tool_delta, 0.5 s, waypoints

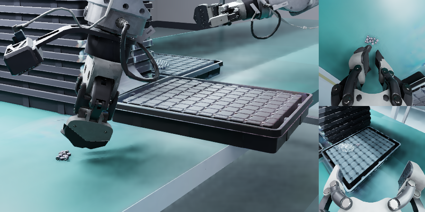R 102 110 1105, -95 24 -20, -21 -2 98, 121. L -101 209 544, -28 96 -8, -28 0 96, 8. Camera 233, 0 29 96, 100 0 0

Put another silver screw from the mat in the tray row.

L507500514500500500499
